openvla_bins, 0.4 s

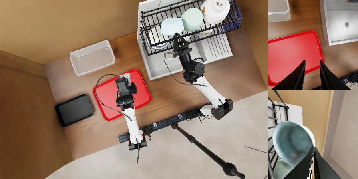R 209 -267 802, -45 -79 -42, 13 41 -90, 3. L -25 -29 1046, 13 -38 92, 97 -14 -20, 31. Camera 1306, -1 -5 -100

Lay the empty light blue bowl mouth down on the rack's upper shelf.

131 138 138 115 131 127 3 128 128 128 128 128 128 86
